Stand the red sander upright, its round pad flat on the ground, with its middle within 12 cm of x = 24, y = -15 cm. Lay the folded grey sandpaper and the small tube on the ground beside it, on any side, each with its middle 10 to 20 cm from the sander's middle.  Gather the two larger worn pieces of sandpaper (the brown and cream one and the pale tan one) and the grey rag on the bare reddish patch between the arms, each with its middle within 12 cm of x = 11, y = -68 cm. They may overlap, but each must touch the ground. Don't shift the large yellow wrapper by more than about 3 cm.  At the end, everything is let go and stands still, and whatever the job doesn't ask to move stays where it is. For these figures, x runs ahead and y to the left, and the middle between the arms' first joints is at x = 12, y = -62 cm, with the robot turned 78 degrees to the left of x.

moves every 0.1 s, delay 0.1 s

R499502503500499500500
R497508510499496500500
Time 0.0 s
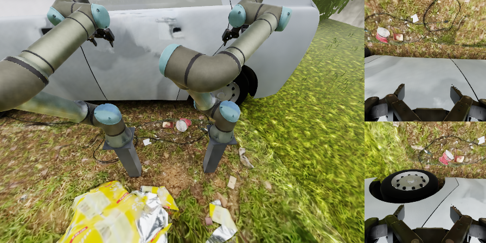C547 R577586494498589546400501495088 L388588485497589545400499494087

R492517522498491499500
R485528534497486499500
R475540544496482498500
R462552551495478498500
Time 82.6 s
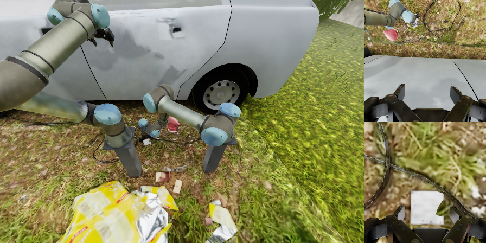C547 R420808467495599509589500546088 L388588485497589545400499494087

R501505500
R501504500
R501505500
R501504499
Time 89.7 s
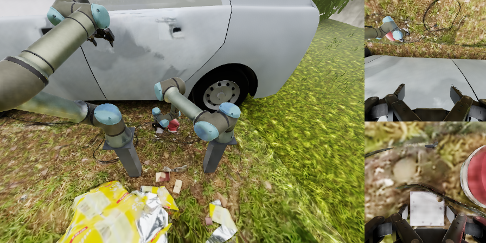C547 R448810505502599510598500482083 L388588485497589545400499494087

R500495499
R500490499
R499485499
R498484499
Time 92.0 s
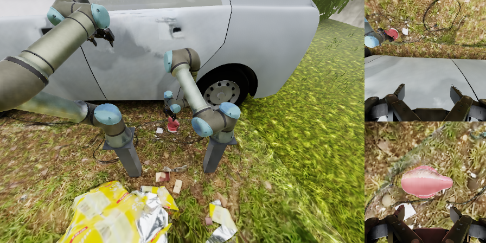C547 R478764503502600506575502434087 L388588485497589545400499494087

hold
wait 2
R506503504500502500500
R523510513500509500500
R549522524500520501500
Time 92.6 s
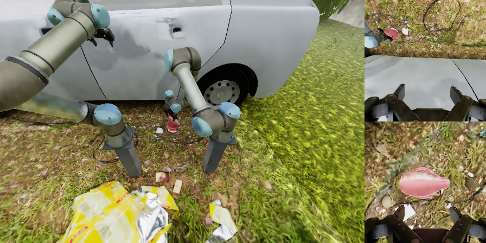C547 R479763503502600505574502432087 L388588485497589545400499494087

R575533530499531501500
R596541530499538502500
R610545523498543501500
R617547514498546502500
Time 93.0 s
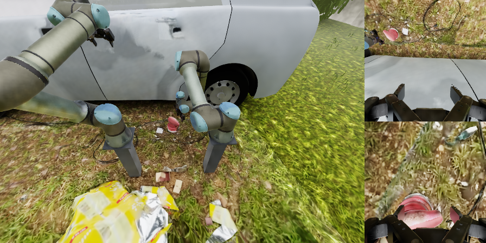C547 R507775514502600504541503409087 L388588485497589545400499494087

R616547501498548502500
R609544491499547502500
R597540481499543502500
R579533477499536502500
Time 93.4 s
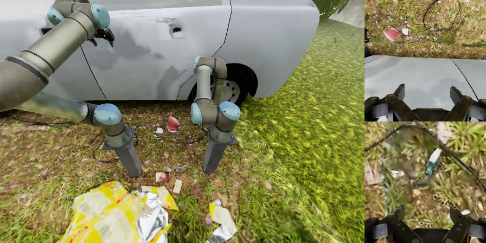C547 R544790516502600501490501400087 L388588485497589545400499494087

R559525477499528501500
R535515484499518500500
R515507491499508500500
R503502497
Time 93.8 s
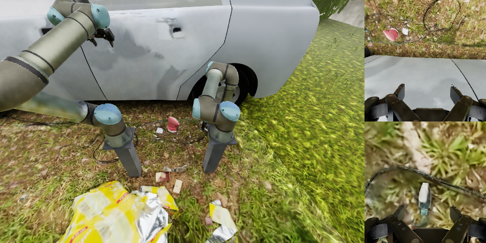C547 R568799508500600500453500412087 L388588485497589545400499494087

hold
hold
hold
R501503499500500500470
R502505499500501500470
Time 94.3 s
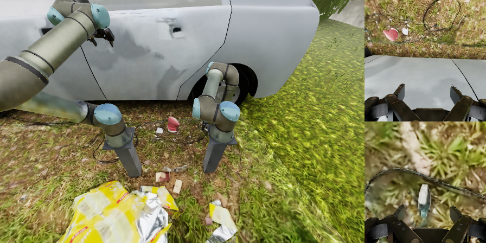C547 R568800508500600500452500412087 L388588485497589545400499494087

R503507500500501500470
R503506500500501500486
R502505500
R502505499
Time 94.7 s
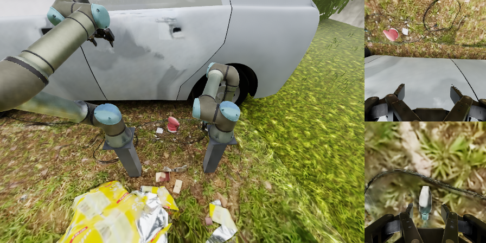C547 R569801508500600500451500413057 L388588485497589545400499494087

R502504500
R502504500
R501504500
R501504499
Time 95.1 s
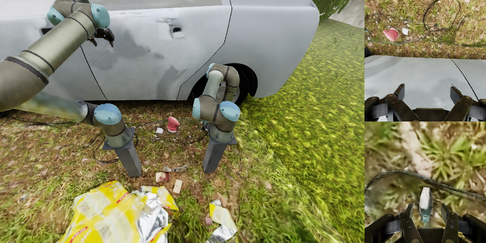C547 R570803508500600500451500413057 L388588485497589545400499494087

R501503499
R501503499
R500503500
R500504500
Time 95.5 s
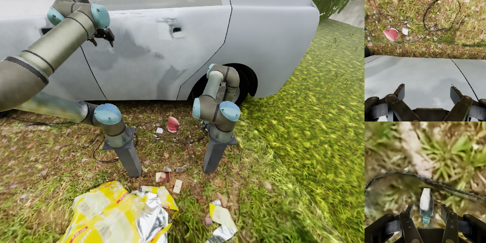C547 R571804508500600500451500413057 L388588485497589545400499494087

R500503500
R500503499
R500503499500501500500
R501504499
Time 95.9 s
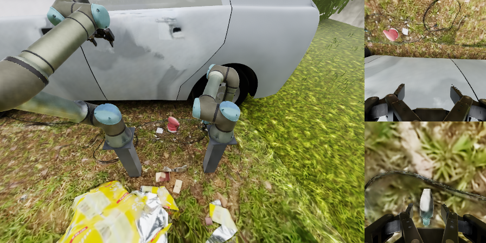C547 R571805508500600500451500413057 L388588485497589545400499494087

R501504500
R501503500
hold
hold
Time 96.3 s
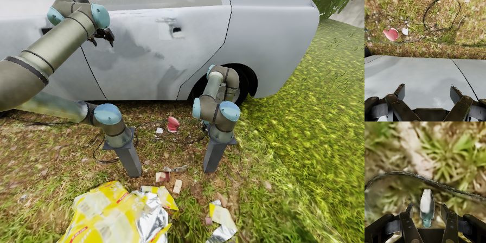C547 R571806508500600500450500413057 L388588485497589545400499494087

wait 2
R500504499
R500508499
R500510500
R500509500
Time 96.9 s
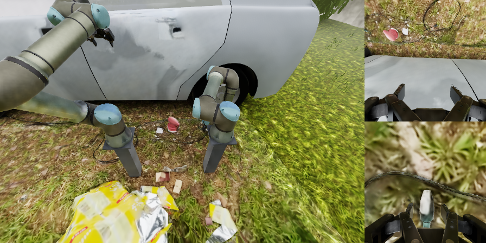C547 R571808508500600500451500413057 L388588485497589545400499494087

R500505501500500500460
R499503500500500500460
R500501500500500500460
R500501500500500500460
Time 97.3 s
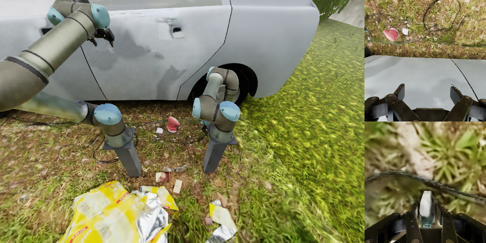C547 R571809508500600500450500413035 L388588485497589545400499494087

R500500500500500500471
R500500500500500500471
R500500500500500500471
hold
R500494500
R500488500
R500483500
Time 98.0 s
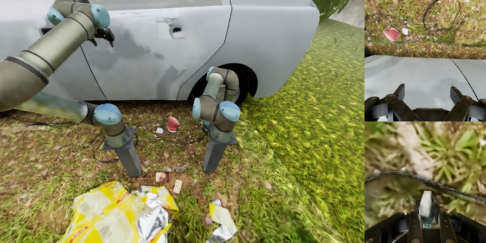C547 R571809508500600499451500413029 L388588485497589545400499494087

R500483501
R500483501
R500483501
R500489501
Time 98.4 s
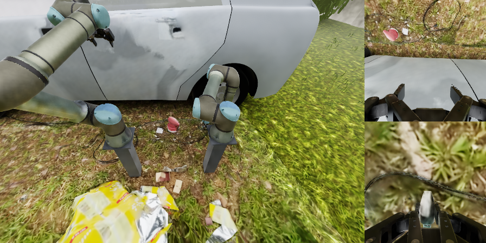C547 R571803508500600499451500413029 L388588485497589545400499494087

R500495501
hold
hold
R490500504501498500490
R464500513501491500490
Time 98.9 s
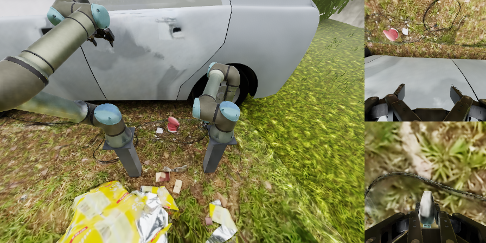C547 R571801508500600499451500413029 L388588485497589545400499494087

R429501521500483500490
R400501522500477500490
R389499515500476500490
R397498506500478500490
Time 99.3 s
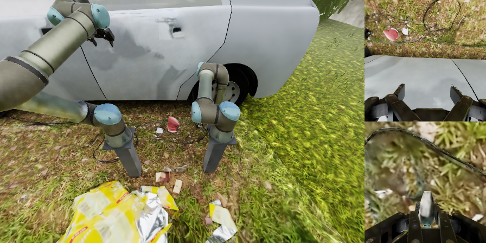C547 R545801514500600500470500405029 L388588485497589545400499494087

R427498500500485500490
R466499499500493500490
R492499500
hold
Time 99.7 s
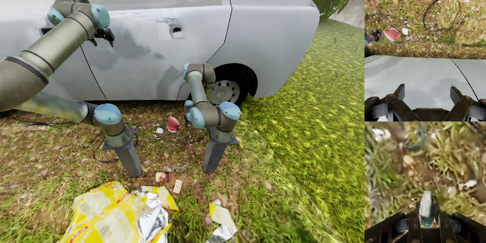C547 R521801515500600500487500401029 L388588485497589545400499494087

hold
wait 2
R500505501
R500509500
R500514499
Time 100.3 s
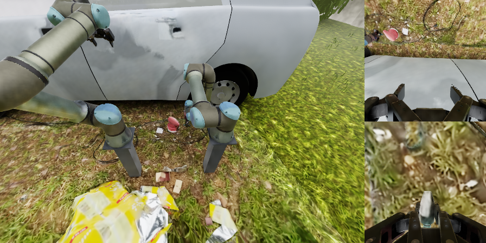C547 R521801516500600500486500401029 L388588485497589545400499494087

R500514498
R500514499
R500513498
R500511498
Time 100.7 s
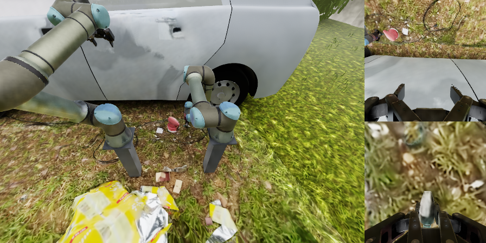C547 R521806516500600500486500401029 L388588485497589545400499494087

R500508498
R500505498500500500519
R500504498500500500519
R500503498500500500519
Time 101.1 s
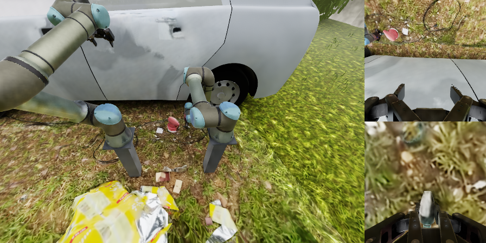C547 R521808516500600500486500401031 L388588485497589545400499494087

R500502498500500500515
R500496498
R500490498
R500485499
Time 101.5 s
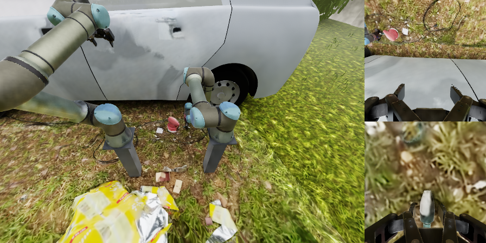C547 R521808515500600500486500401048 L388588485497589545400499494087

R500484500
R500484499
R500484499
R500484499
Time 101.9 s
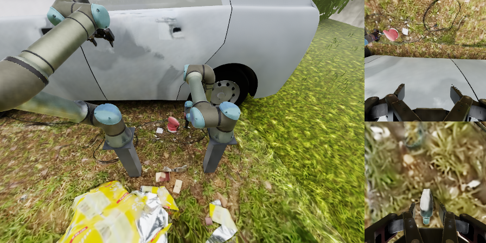C547 R521803515500600500486500401049 L388588485497589545400499494087

R500484500
R500484500
R500484500
R500490499
